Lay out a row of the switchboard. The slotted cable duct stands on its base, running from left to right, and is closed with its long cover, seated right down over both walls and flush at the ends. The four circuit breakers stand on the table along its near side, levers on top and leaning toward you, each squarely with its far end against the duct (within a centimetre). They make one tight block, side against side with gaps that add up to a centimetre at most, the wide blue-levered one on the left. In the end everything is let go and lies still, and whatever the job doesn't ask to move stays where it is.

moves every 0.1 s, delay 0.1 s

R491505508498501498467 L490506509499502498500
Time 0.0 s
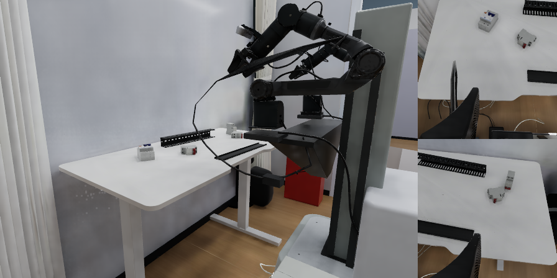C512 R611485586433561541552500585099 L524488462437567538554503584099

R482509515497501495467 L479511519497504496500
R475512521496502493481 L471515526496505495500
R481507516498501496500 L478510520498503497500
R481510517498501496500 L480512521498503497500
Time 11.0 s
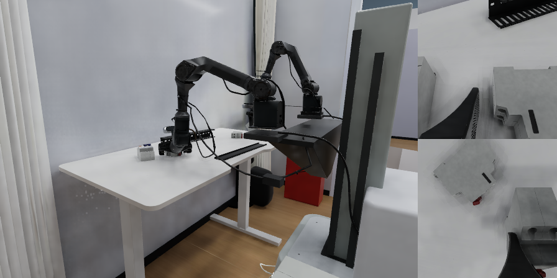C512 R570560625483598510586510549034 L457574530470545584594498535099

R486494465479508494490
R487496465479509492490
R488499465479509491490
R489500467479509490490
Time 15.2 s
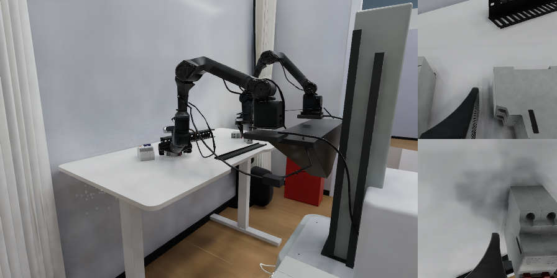C512 R560570594505596474599497510065 L457574530470545584594498535099

R500500501522501504500
R499500500520500505500
R498499500513500504500
R499500500507500503500
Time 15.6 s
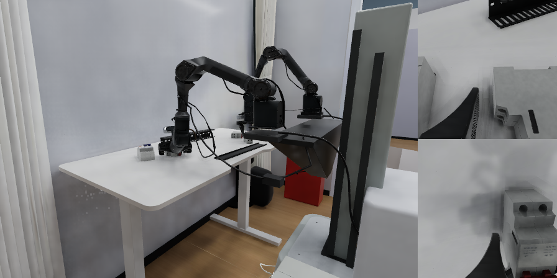C512 R560570594503600498600498509065 L457574530470545584594498535099

hold
hold
hold
hold
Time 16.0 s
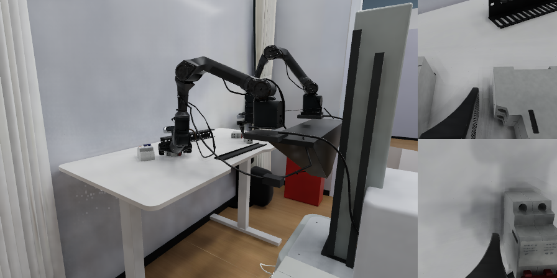C512 R560570595502600501600498509065 L457574530470545584594498535099

hold
hold
hold
hold
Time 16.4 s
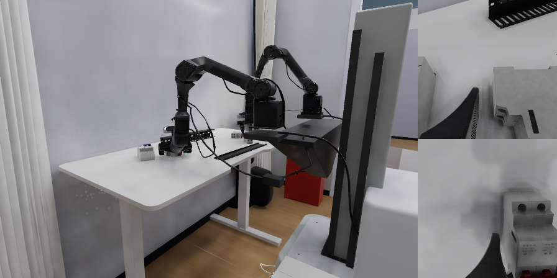C512 R560570595501600502600499509065 L457574530470545584594498535099

R499500500500500500460
R500500500500500500460
R500500500500500500460
R500500500500500500467
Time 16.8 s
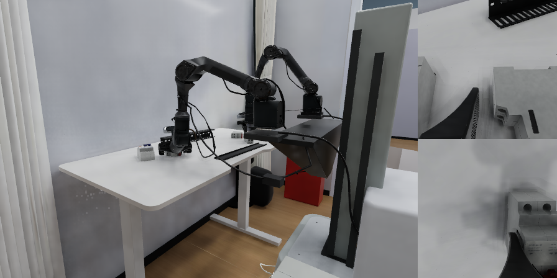C512 R560570595501600502600499509033 L457574530470545584594498535099

R500500500500500500467
R500500500500500499467
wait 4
R495490497499499500490
R491480494499498500490
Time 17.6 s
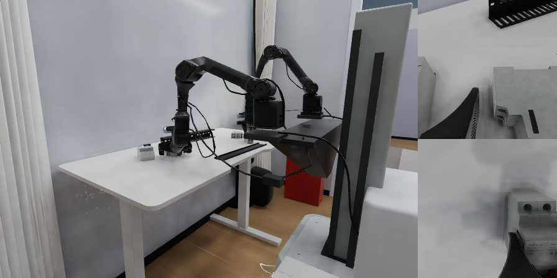C512 R560570595501600502600499509034 L457574530470545584594498535099

R479480485499495501490
R469484478498492502490
R467490476498491502490
R467494473498491502490
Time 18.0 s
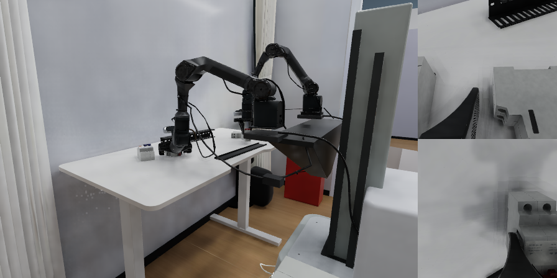C512 R553565590500600501599499516034 L457574530470545584594498535099

R470498471498491501490
R470499469497490500490
R468499469497489501490
R468498469497489501490
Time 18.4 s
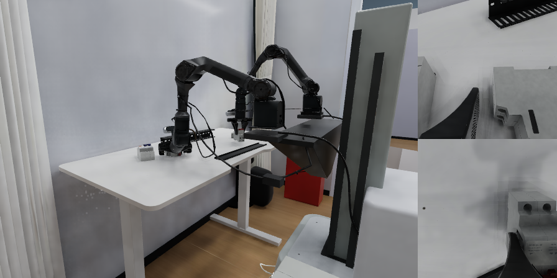C512 R542564581499600499596501527034 L457574530470545584594498535099

R468498469498488501490
R468498469498487501490
R468498469499486501490
R469497470499486501490
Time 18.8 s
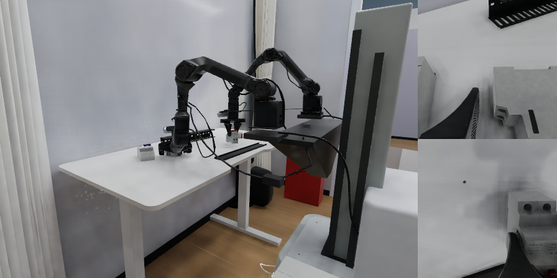C512 R531564572498600498592502540034 L457574530470545584594498535099

R469497470500483500490
R469497469501481500490
R477497477501485500490
R479497479502484500490
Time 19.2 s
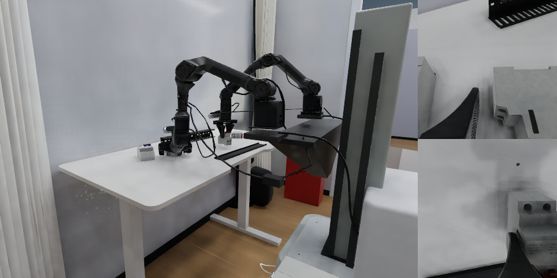C512 R520564562499600497583503555034 L457574530470545584594498535099

R479497481503483500490
R481496484503485501490
R483498485502486501490
R485500487502488501490
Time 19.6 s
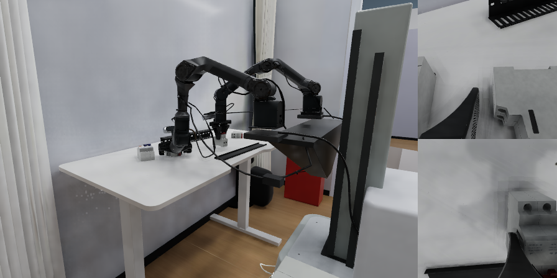C512 R514565556500600499573501568034 L457574530470545584594498535099

R486501489502489501490
R489500492501492501490
R493502495501495501490
R495503498500497502490
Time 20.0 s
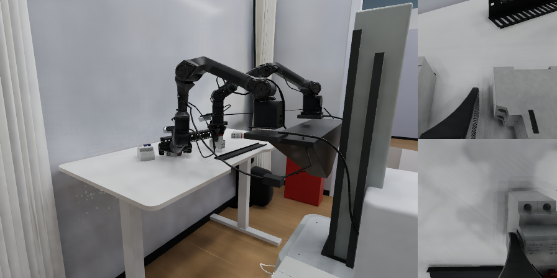C512 R510566552500600501566499575034 L457574530470545584594498535099

R495504499
R494505498
R495506498
R493504498500498502490
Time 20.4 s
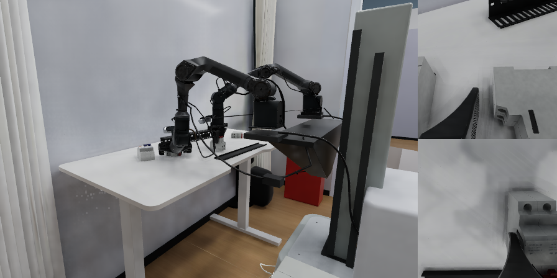C512 R511569552501600502566498576034 L457574530470545584594498535099

R492500498500498503490
R494500498500498502490
R496500499
R496500499
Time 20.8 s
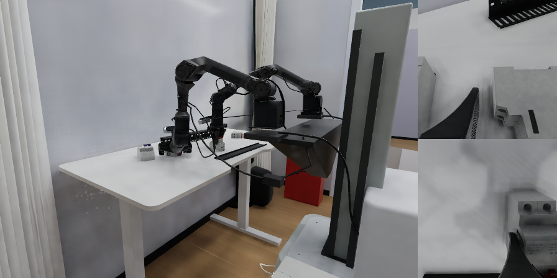C512 R510569552500600502565498576034 L457574530470545584594498535099

R496500499
R496500499
R498500499
hold
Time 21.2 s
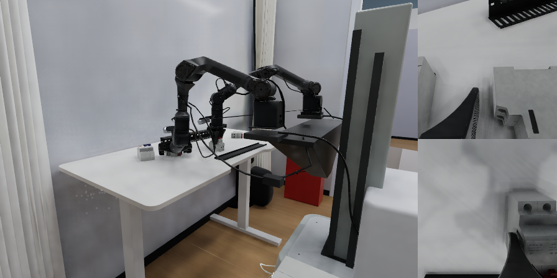C512 R509570552500600502565499576034 L457574530470545584594498535099

hold
R499500500500500501540 L500500500500500500460
R499500499500500501540 L500500500500500500460
R500500500500500501539 L500500500500500500460
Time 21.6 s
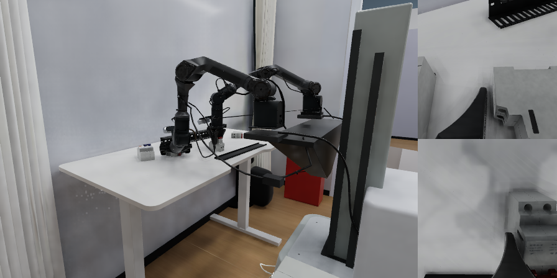C512 R509570552499600502564499577049 L458574530470545584594498535080

R501500501500500500520 L500500500500500500460
R502500501500500499505 L500500500500500500460
R501499501 L500500500500500500460
hold
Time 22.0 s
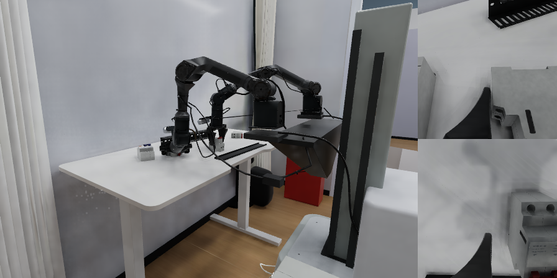C512 R509570552498600501564500577079 L458574530470545584594498535077

hold
R500489501504500505500
R499479502507501510500
R498473501510501514500 L502490502498501500490
R497471500510501515500 L504479504496501501490
R499477507508500513500 L511479509490503502490
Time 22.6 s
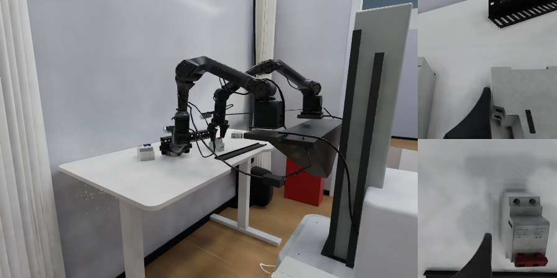C512 R510563553490599510563499578079 L458574530470547583594499534077

R500482515507500511500 L515480516486505503490
R503491528504499508500 L519486518484506504490
R505497538502498505500 L521490516482507505490
R504501534500498503500 L516492510487505504490
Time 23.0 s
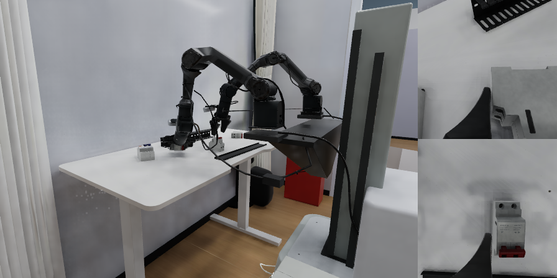C512 R511557557478596517561500579079 L463569535474560576596506528077

R505503536500498502500 L515493508487505504490
R507504537500497502500 L516493507486505504490
R507504531500497501500 L515492507487504504490
R508504533500496502500 L517492507487505504490
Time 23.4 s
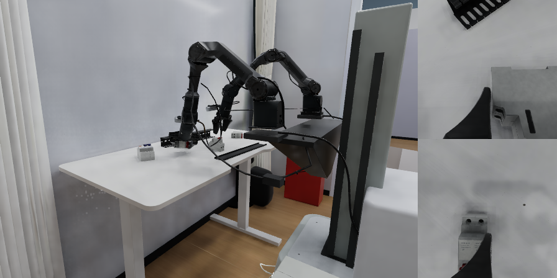C512 R513558569476596516560501580079 L469569537476571566597514520077

R511505537500496502500 L519492507486505504490
R510504532500497502500 L516493505487505504490
R511505533500497502500 L517493504486505504490
R513505535500496502500 L518493503485506504490
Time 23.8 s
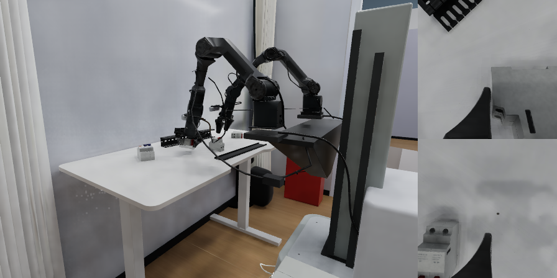C512 R517559581475596515557502582079 L475568539477580555597520511077

R512505529500496502500 L515493503487505504490
R514505531500496503500 L515493503487506504490
R516506533500496504500 L515492503486506504490
R514505529500496504500 L512492504488505504490
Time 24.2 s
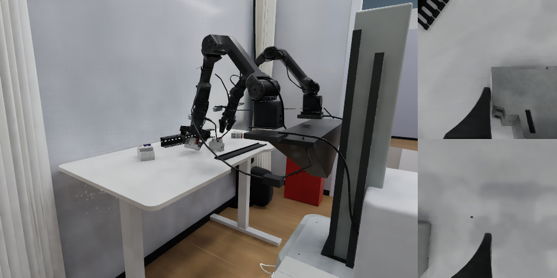C512 R522561590472595514554504584079 L481568538478588542597524501077

R515506531501496504500 L512492504488505503490
R517506532501496505500 L513492502486506503490
R515505527501496505500 L511492501488505503490
R518505529501495507500 L512492501487506503490
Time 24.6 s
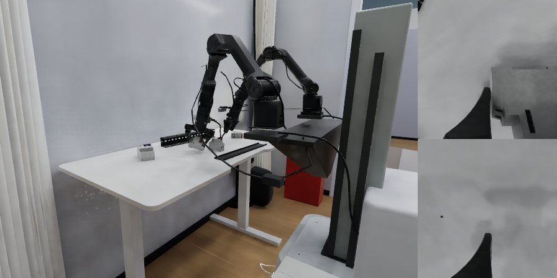C512 R528563601468594513550505586079 L486568537478593529596525490077

R520504531501494509500 L513493500485506502490
R517504527501494509500 L511493500487506502490
R518502527503494512500 L513494498485507501490
R519501528504494514500 L515496497482508501490
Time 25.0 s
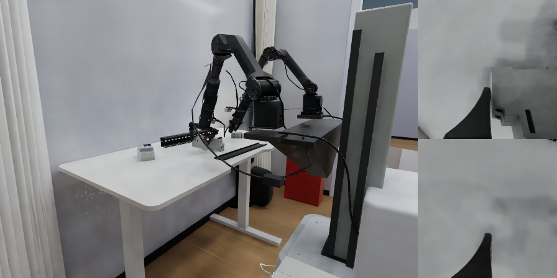C512 R534564610459591511543508590079 L490567537478596515595525480077

R520499528505494517500 L516497497479509501490
R519498528506495518500 L518500495477510500490
R517498523507496518500 L517502496477511500490
R517499520507496517500 L516503497477511500490
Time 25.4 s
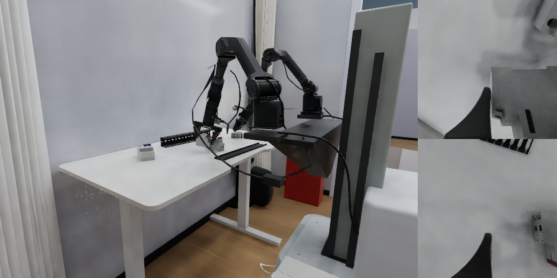C512 R541563619443581513536511593079 L495566538477597498591521465077

R516498518508497515500 L515503499478511501490
R515498516508499514500 L513502500480510501490
R513498513507499511500 L510501500483508501490
R511499510505500509500 L508501499486507501490
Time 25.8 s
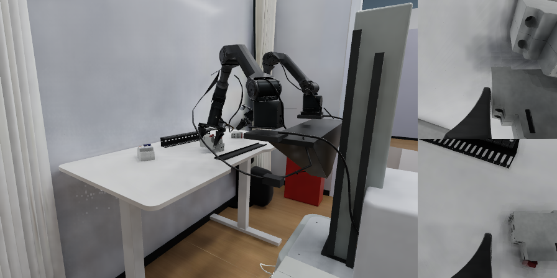C512 R545561625430569518532508595079 L500567539475595480586513451077

R510499507504501507500 L506500498489505501490
R509500505503501506500 L505500498490504501490
R509501504503501504500 L504500498491504501490
R509501505502501504500 L504499499491504501490
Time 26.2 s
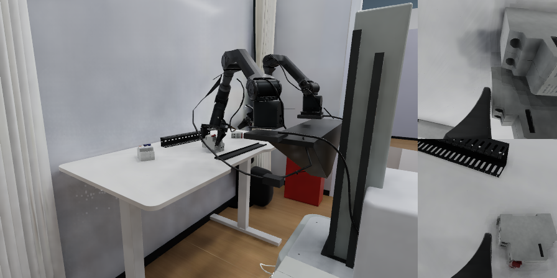C512 R548560628424561522531505595079 L502568540473592473584509446077

R509501505502501504500 L504499498491505501490
R508501504502501504500 L503498498492504501490
R505502501 L502498496493503501490
R504503499 L500498496495502501490
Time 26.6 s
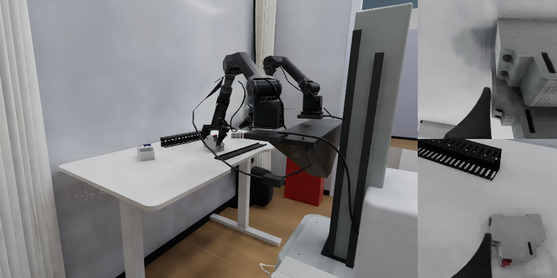C512 R550559630422557525532503595079 L503568541471590469582506443077

R503503498 L499498495496501501490
R503504498 L499498495497501501490
R503504498 L499497496497501501490
R503503499 L499497496497501501490
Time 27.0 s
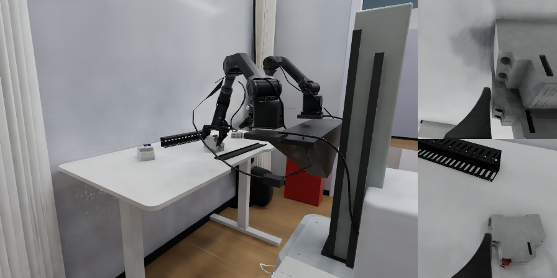C512 R550559630421556525532503595079 L504569541471590468582505442077

R502502500 L499497496497501501490
L499498498
hold
hold
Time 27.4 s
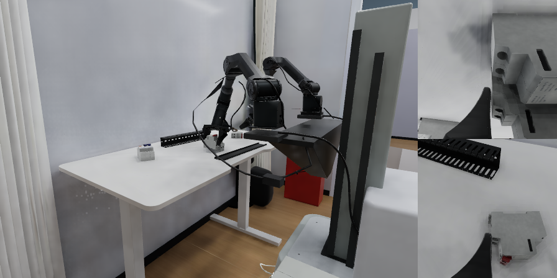C512 R551559630421557525532503595079 L503568540470589466581505442077

hold
hold
R494510502500501499519 L501506500
R488519504500502499519 L501511501500501499490
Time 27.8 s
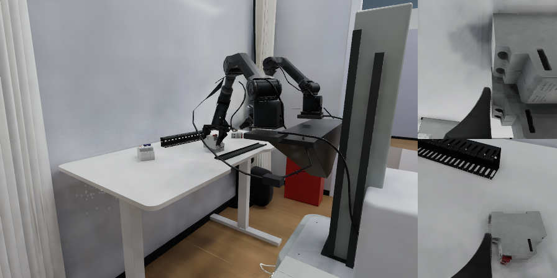C512 R551560630422557525532504595083 L503568540470589465581504442077

R489517505500502499510 L501510501
R487515506 L502509504
R487515506 L503507507
R487515506 L504506508
